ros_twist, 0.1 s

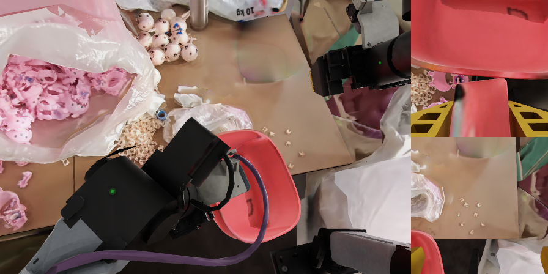R 270 -260 310, 46 0 -89, 0 -100 0, 93. L 143 35 221, 23 -25 -94, -96 -19 -18, 37. Camera 10 42 727, 42 -9 -90, -20 -98 0

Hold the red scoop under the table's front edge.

right_twist: {linear: {x: 0.000, y: 0.000, z: 0.000}, angular: {x: 0.00, y: 0.00, z: 0.00}}
right_gripper: {position: 0.093}
left_twist: {linear: {x: -0.101, y: 0.071, z: -0.076}, angular: {x: 0.37, y: 0.10, z: -0.21}}
left_gripper: {position: 0.000}
